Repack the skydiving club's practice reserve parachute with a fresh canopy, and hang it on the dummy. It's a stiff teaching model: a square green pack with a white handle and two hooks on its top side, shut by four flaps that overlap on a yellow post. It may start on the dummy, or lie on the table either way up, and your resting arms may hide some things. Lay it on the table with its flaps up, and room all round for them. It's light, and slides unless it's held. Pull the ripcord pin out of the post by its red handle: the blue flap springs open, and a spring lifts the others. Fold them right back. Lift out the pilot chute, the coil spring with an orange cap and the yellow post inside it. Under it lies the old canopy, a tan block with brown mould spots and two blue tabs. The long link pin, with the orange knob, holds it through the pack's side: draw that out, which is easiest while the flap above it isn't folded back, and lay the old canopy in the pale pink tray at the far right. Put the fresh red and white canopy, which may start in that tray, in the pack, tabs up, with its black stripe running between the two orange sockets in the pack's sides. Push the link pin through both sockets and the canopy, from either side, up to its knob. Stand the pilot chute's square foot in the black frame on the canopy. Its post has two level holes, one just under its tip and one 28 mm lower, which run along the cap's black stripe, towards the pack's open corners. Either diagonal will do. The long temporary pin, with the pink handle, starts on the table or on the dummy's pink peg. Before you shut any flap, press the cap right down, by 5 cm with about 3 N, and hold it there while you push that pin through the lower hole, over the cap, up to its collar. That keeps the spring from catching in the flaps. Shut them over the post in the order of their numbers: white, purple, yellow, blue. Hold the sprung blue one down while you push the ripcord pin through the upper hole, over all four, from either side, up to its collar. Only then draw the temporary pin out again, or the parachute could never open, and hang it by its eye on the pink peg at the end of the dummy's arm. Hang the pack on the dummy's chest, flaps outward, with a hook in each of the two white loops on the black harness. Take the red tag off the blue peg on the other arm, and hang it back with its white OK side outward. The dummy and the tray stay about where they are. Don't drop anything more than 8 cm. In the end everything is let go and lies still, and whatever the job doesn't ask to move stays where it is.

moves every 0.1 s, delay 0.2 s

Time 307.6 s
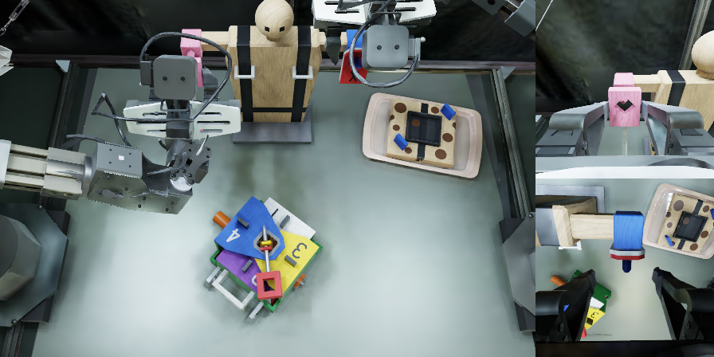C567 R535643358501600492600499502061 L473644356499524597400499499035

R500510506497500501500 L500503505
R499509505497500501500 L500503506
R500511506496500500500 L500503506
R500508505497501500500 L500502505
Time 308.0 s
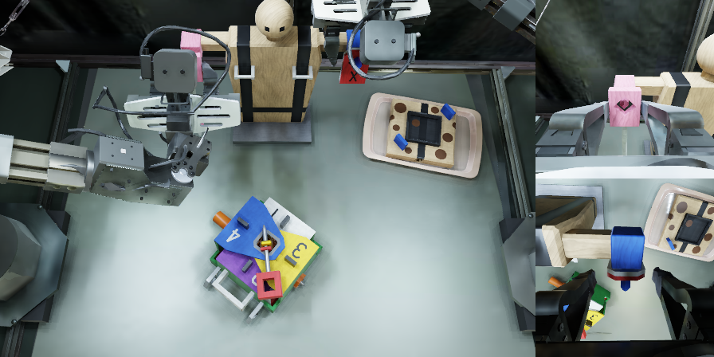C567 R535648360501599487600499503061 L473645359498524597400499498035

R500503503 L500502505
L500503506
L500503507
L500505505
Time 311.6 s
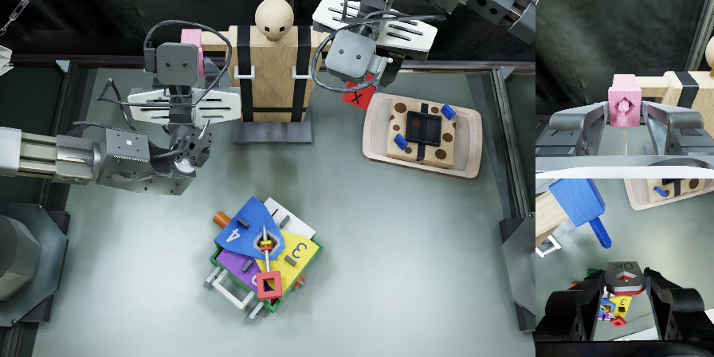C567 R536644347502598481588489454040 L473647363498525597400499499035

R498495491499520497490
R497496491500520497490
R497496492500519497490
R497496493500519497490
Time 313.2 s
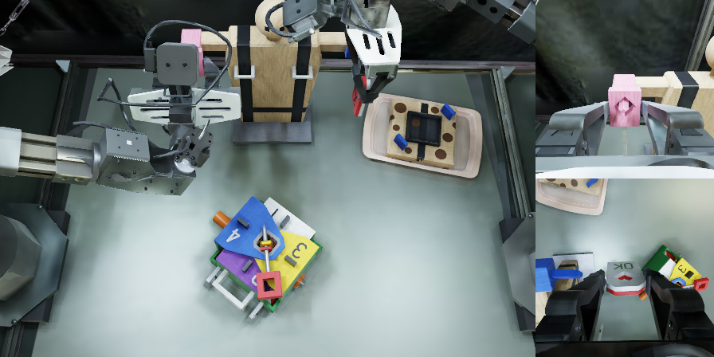C567 R536643344500598478497478402040 L473647363498525597400499499035

R498500498501521496490
R498501499500521496490
R498500499500520496490
R498500499500520496490
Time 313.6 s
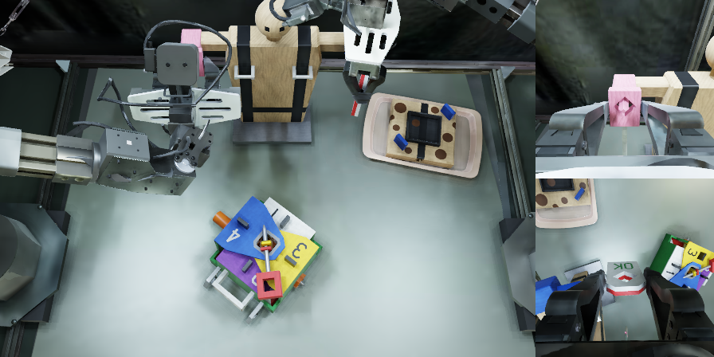C567 R535643344500598478469480407040 L473647363498525597400499499035

R498500499501520496490
R498500499501521496490
R499500500501521496490
R499501501501521496490
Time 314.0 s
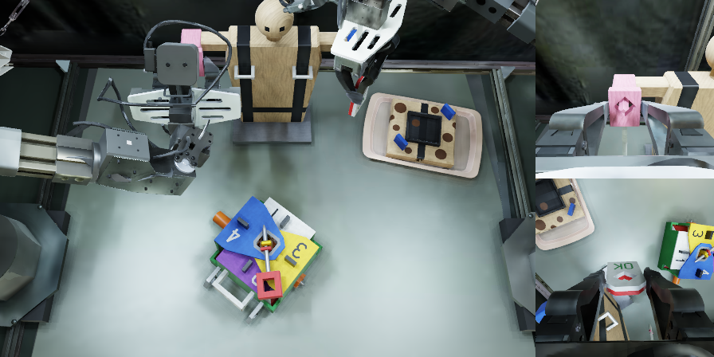C567 R535643344500598478445482418040 L473647363498525597400499499035

R499501501501521496490
R500501503501521496490
R500501504501521496490
R500502504500521495490
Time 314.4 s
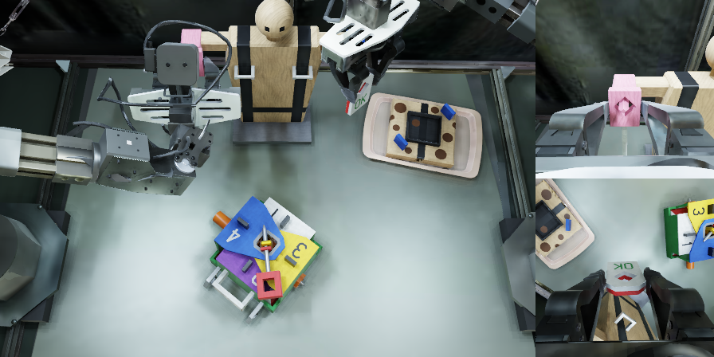C567 R535643344500598479424486436040 L473647363498525597400499499035

R500502504500521495490
R500502504501521496490
R499501504501521496490
R500501505501521496490
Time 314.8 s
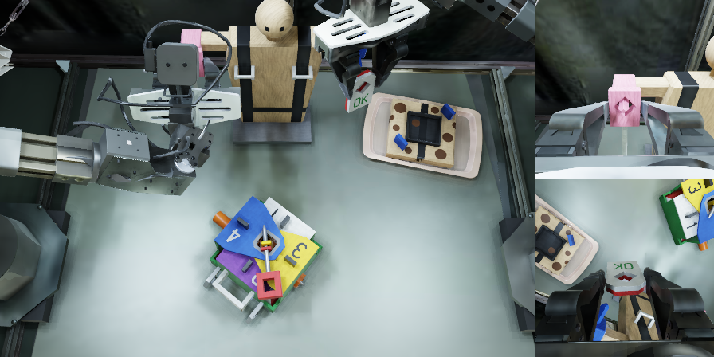C567 R535643345500598478409491459040 L473647363498525597400499499035

R500501504501521496490
R500503508501520496490
R500504512501520496490
R499504513501512497490
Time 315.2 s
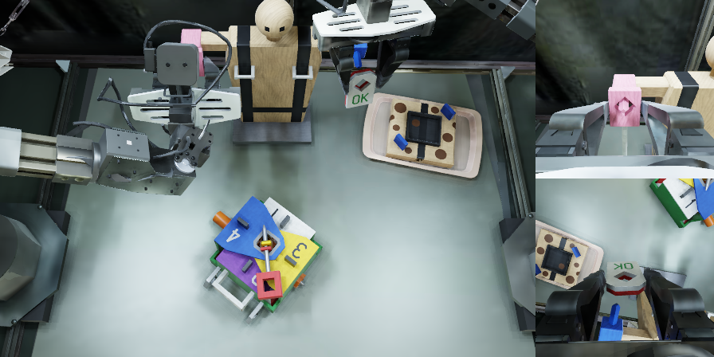C567 R535643346500598478401497485040 L473647363498525597400499499035

R500504513501506499490
R499503510
R499503510
R499503510
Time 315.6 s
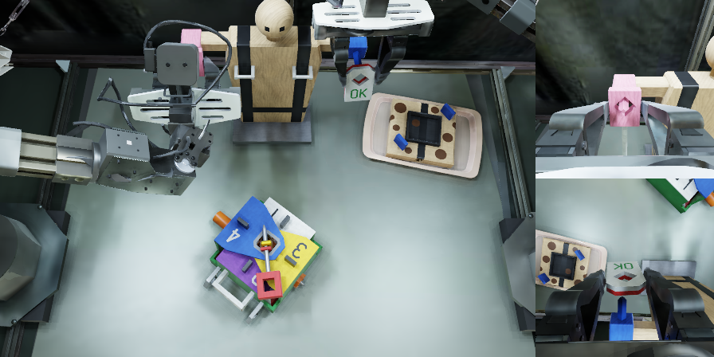C567 R535645349500598478400500498040 L473647363498525597400499499036

R500503510
R500501508
R500501505
R500500502
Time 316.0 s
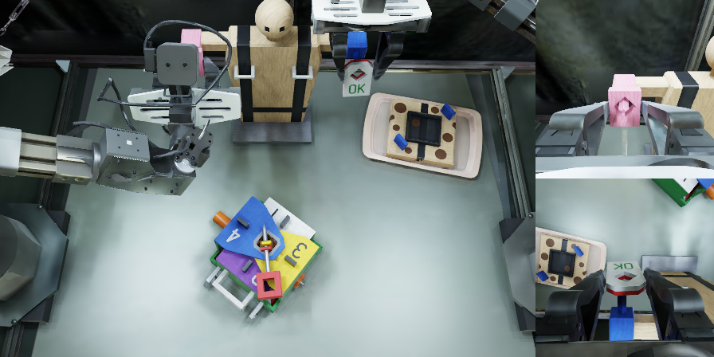C567 R535646352500598478400500499040 L473647363498525597400499499036

hold
hold
hold
hold
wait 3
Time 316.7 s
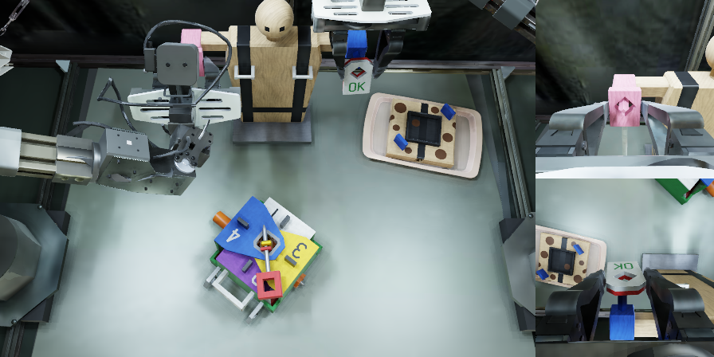C567 R535646353500598479400500499040 L473647363498525597400499499036

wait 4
R500501503500499501490
R500502506501499503490
R500503509
R502503511
R502504512
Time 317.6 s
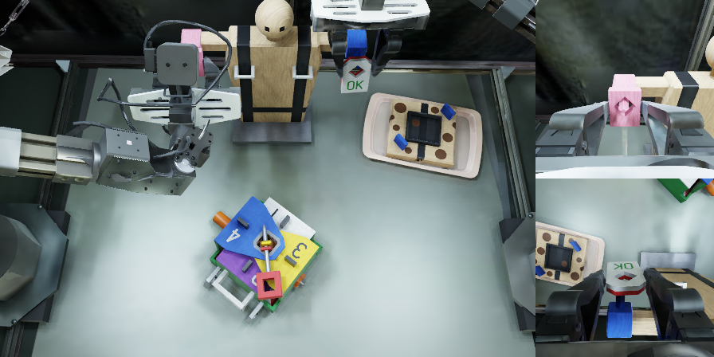C567 R535646354498598480400498498040 L473647363498525597400499499036

R501505513
R501503511
R501503509
R500502509
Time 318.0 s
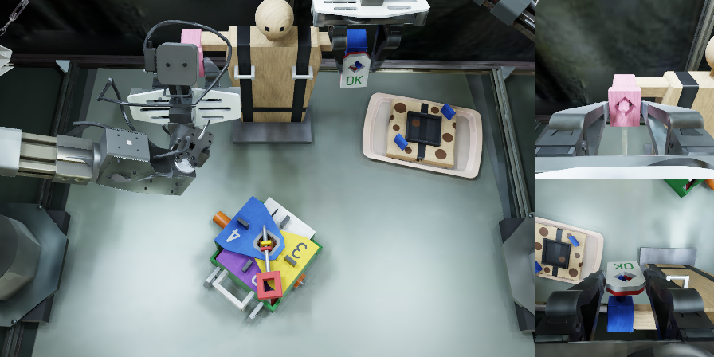C567 R535647357497598480400497498040 L473647363498525597400499499036

R500503509
R501504508
R501505506
R501504504
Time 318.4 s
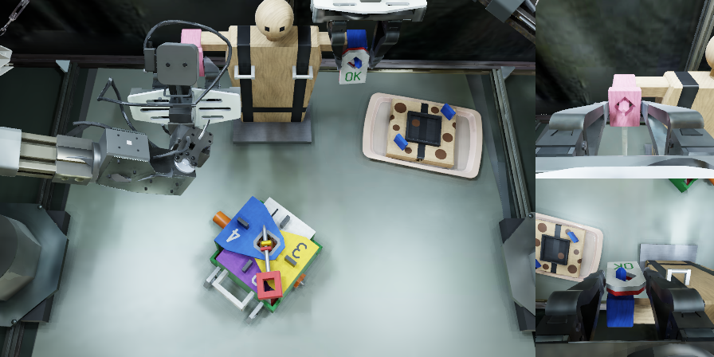C567 R535648359497598480400497498040 L473647363498525597400499499036

R501502503
R501502502
R501502502
R501502503
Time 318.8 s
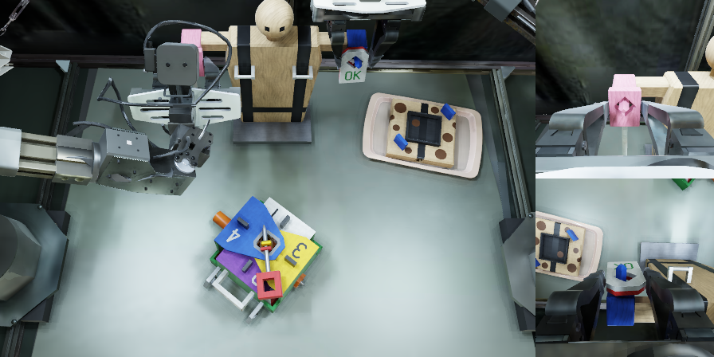C567 R535649360497598480400497498040 L473647363498525597400499499036

R501502502
R502502502
R501502502
R501502502
R501502502
R501501502
R501501502
R501501501
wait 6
R500500501500500500521 L500500500500500500519
R500500500500500500521 L500500500500500500519
R500501500500500500518 L500500500500500500516
hold
hold
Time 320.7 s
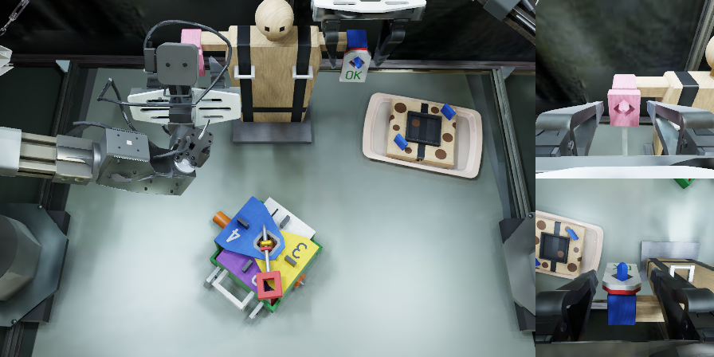C567 R535649361497598480400497498059 L473647363498525597400499499052

hold
hold
hold
hold
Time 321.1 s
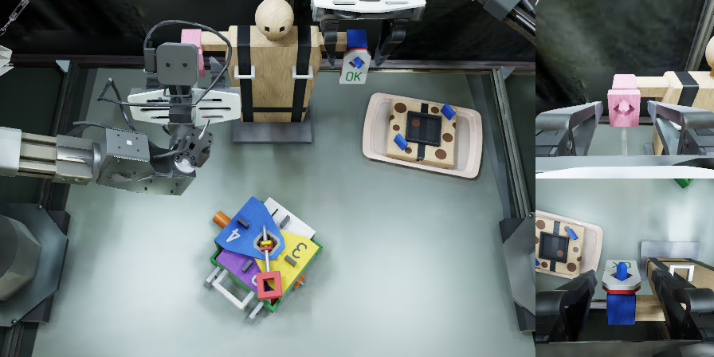C567 R535649361497598480400497498060 L473647363498525597400499499053

R501490493504500500500 L501497485
R501480487508500500500 L501493470
R499476486508500500500 L502492468
R497474479510499501500 L503495465496499497500
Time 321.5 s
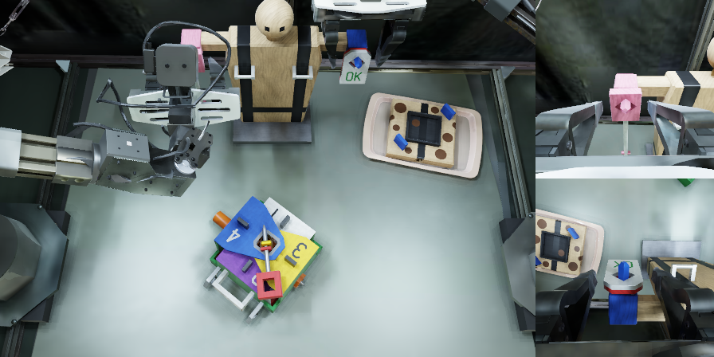C567 R536649361498598482400498499060 L472647361497524597400499498053

R498476475511499501500 L503498463493496495500
R498479476510499501500 L504497467493496495500
R500484471511495502500 L507500466489494493500
R504489467512492503500 L508505465485491491500
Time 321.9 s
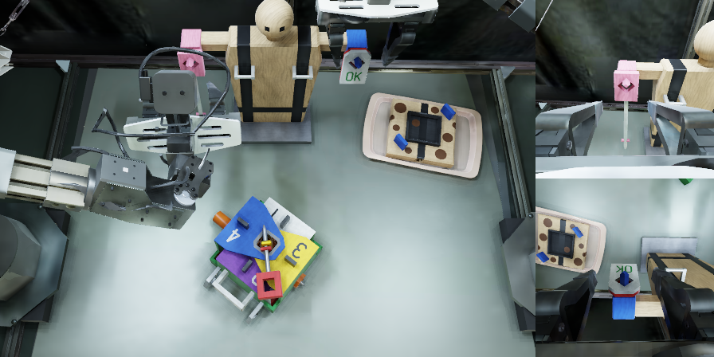C567 R536642355498600493400498498060 L473647349495529596400501495053

R506494462512489505500 L509510463483490491500
R507501462511487506500 L509513462482490491500
R508505464511486506500 L510513462482490490500
R509507465510485506500 L510513461482490490500
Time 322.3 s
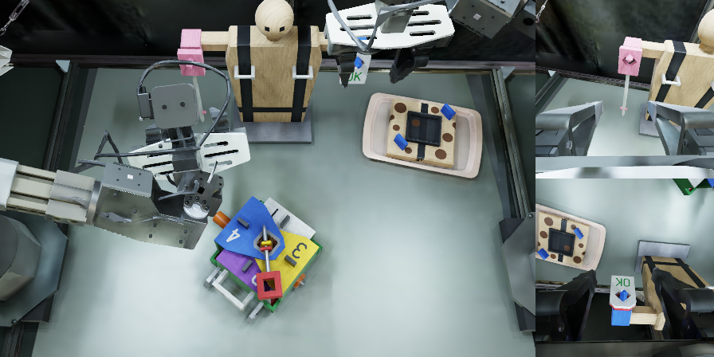C567 R537639345494600506401495488060 L474649338488545588402508483053

R509508464510484506500 L510513461482490491500
R509509464510484505500 L510512461482490491500
R508509464510485505500 L510513461482490491500
R508510464510484505500 L510512460481490490500
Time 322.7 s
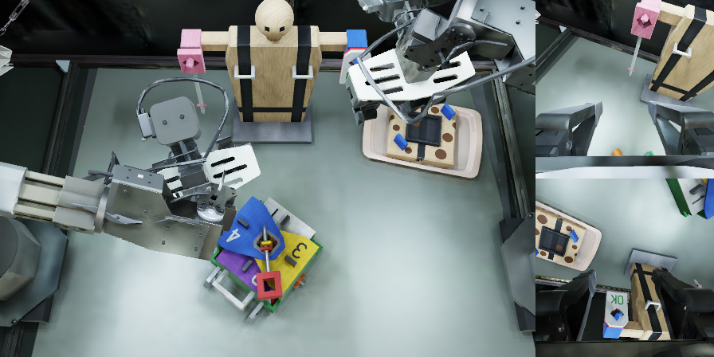C567 R541642333486598516405491471060 L476654326483565575406513468053

R508510465510484505500 L511512460481491490500
R508511464510485505500 L511511460481491490500
R508511465510485505500 L511512460481490490500
R508511465510485505500 L511512459481490490500
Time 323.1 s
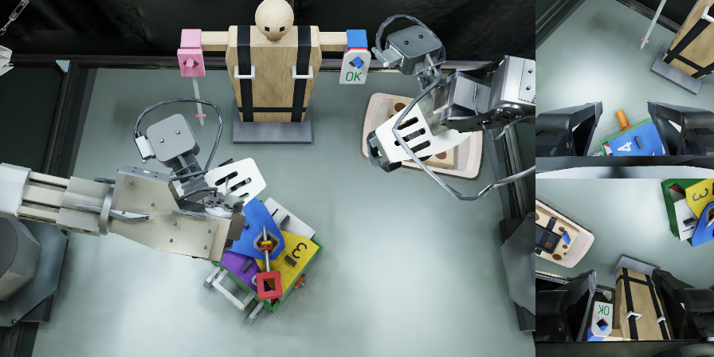C567 R544645321476594524413490452060 L479659313482581556413514452053

R508511465510485505500 L511511459482491490500
R508512465510485505500 L511510460482491490500
R508512464510484505500 L511511459481490490500
R507512465510484504500 L510510460481490490500
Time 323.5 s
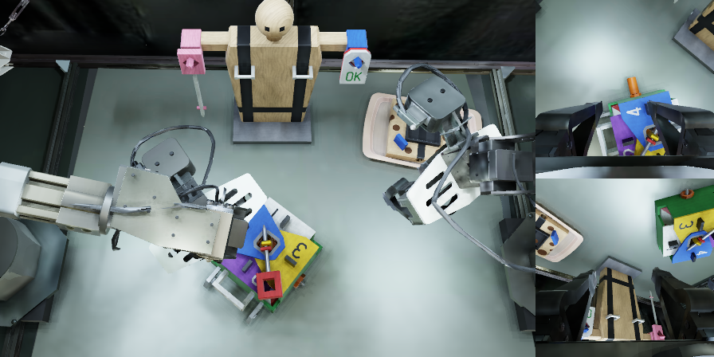C567 R547647309465589530423491437060 L481664301485592535422511439053

R507511466510485504500 L508510461482490491500
R507511470509487504500 L506509465484492491500
R505508476507489503500 L505506472487494493500
R504508482506492501500 L503508481491496495500
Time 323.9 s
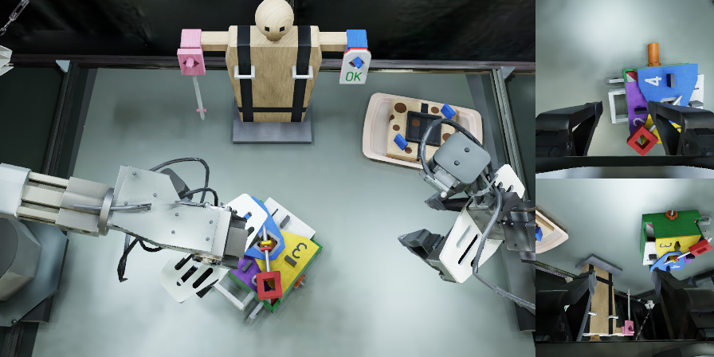C567 R550650297454583533435494424060 L485669288492599514431505427053

R502506486505494501500 L501509487494497497500
R502507488504494501500 L500510490496498498500
R502506490504495500500 L500509492497499498500
R501506491503496500500 L500509492
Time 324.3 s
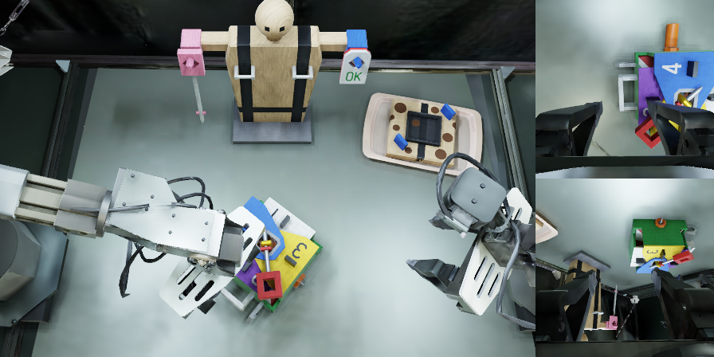C567 R552652291448579533443496418060 L486672283497600504435501424053

R501506491503497500500 L499509493
R501505492503497500500 L499509493498499500500
R501505492503496500500 L499510493
R501505493503497500500 L499508492
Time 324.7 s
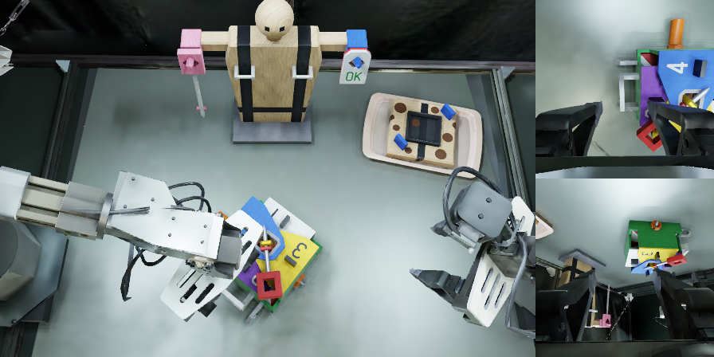C567 R552652289446578532446498416060 L486675282498600503436501423053

R500505495502498500500 L498505494
R500504496 L499503493
R500503498 L499502494
R499503498 L499502494
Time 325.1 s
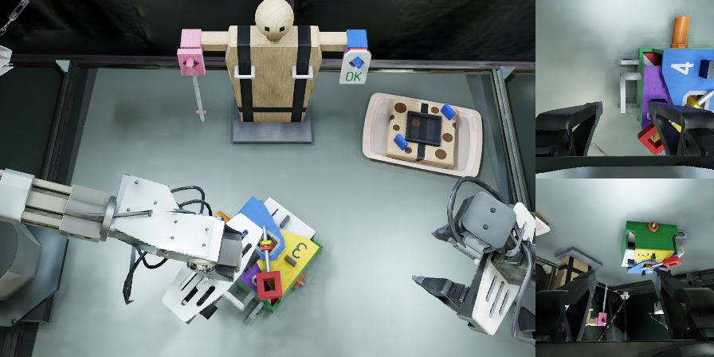C567 R553653287445577532448499414060 L486677282498600502436501423053

R499504498 L498501494
R499504498 L498501495
R499504498 L499501494
R499504497 L498501494
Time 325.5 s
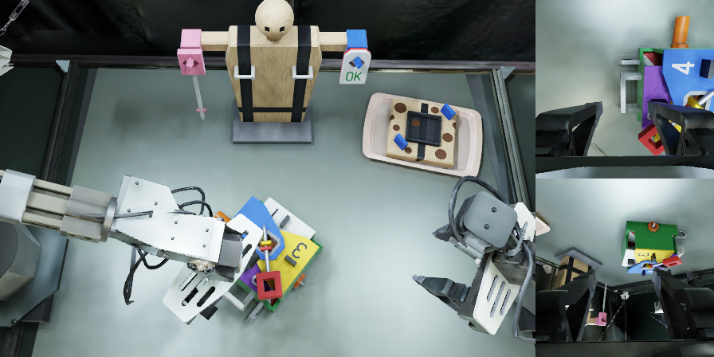C567 R553653288444577532448498414060 L486677282498600502436501423053

R499504498 L498501495
R499504498 L498501495
R499504498 L499501494
R499504497 L498501494
R499504498 L499501496
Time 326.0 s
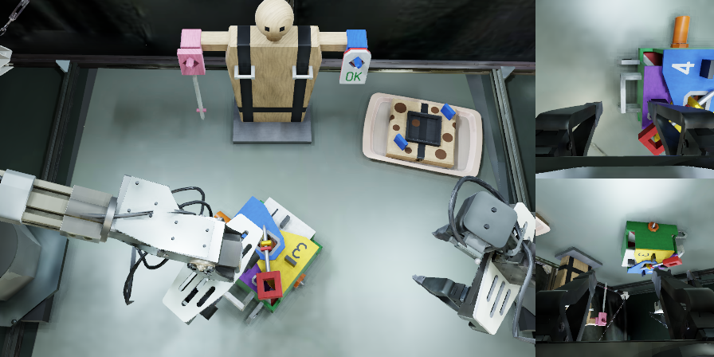C567 R553653288444577532448498414060 L486677281498600502436501423053

R499504497 L499501497
R499504498 L499501497
R499504498 L499501497
R499504498 L499501497
R499503498 L499501497
R499504498
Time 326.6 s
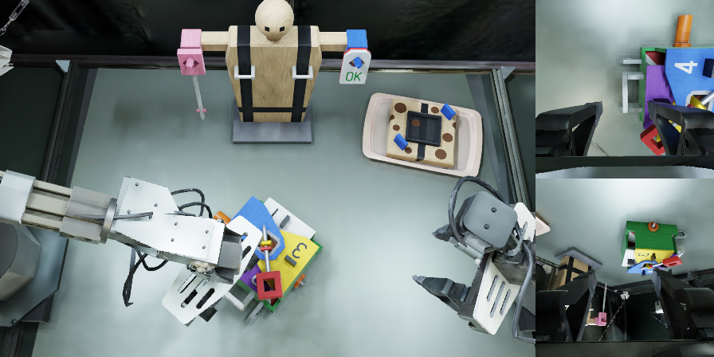C567 R553653288444577532448498414060 L486677281498600502436500423053

R499504497
R499504498
R499504497
R499504497
R499504497
R499503498
R499504497 L500500500499500500474
R499504498 L500500501499500500474
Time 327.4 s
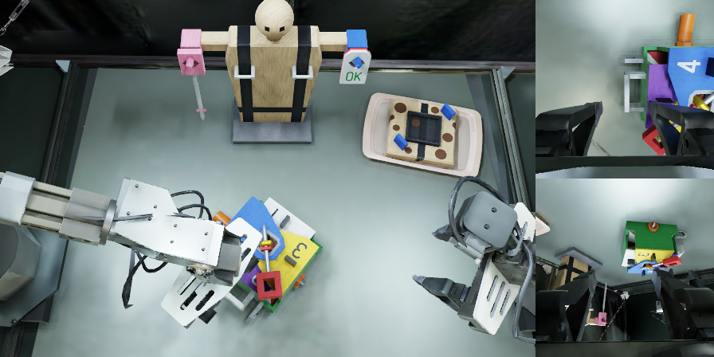C567 R553653287444577532448498414060 L486678280498600501436500423053

R499504498 L500500501499500500486
R499504497
R499504498
R499504498
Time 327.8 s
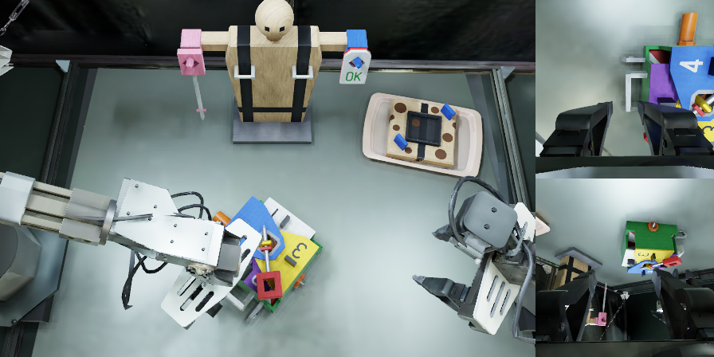C567 R553653287444577532448498414060 L486678280498600500437499423028

R499504497
R499504498 L500507502
R499503498 L499514501
R499504498 L499518500
R499503498 L500517500
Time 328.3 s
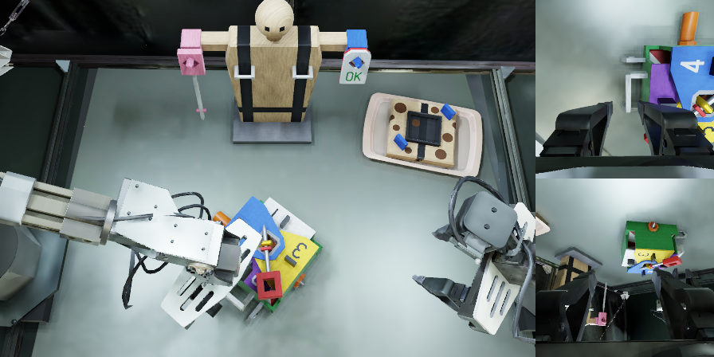C567 R553653287444577532448498414060 L486679280498600500436499423028

R499504498 L500514500
R499504497 L500509500
R499503498 L500507500
R499504498 L500508500
